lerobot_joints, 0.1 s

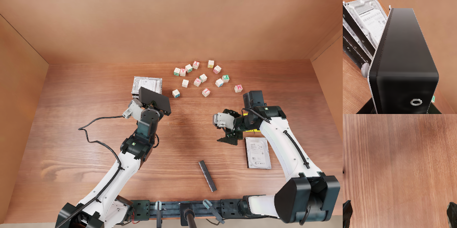R joints 2 92 70 -60 -30 -79, 307 -153 143, 10 51 -86, 99 -13 3, 91. L joints -25 78 46 3 -20 -67, 394 131 206, 89 -4 -45, 36 -56 75, 26. Camera 74 56 881, 38 0 -92, -1 -100 0
{"right_j1.pos": 2.0, "right_j2.pos": 92.0, "right_j3.pos": 69.9, "right_j4.pos": -59.7, "right_j5.pos": -30.3, "right_j6.pos": -79.1, "right_grip.pos": 100, "left_j1.pos": -25.1, "left_j2.pos": 78.4, "left_j3.pos": 46.1, "left_j4.pos": 2.9, "left_j5.pos": -20.0, "left_j6.pos": -67.3, "left_grip.pos": 28}

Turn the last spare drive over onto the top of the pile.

{"right_j1.pos": 2.0, "right_j2.pos": 90.2, "right_j3.pos": 69.9, "right_j4.pos": -59.0, "right_j5.pos": -29.8, "right_j6.pos": -80.2, "right_grip.pos": 100, "left_j1.pos": -25.5, "left_j2.pos": 77.7, "left_j3.pos": 49.1, "left_j4.pos": 3.0, "left_j5.pos": -21.1, "left_j6.pos": -34.3, "left_grip.pos": 0}
